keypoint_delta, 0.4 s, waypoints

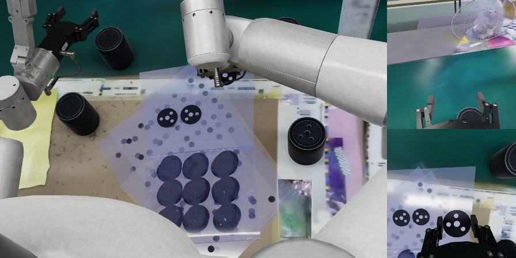R -85 731 449, -2 94 34, 100 0 6, 45. L -382 686 591, 23 28 93, 97 1 -24, 71. Camera 856, -18 90 41, 98 19 0

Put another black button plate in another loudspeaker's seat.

R557485569560500524532500460
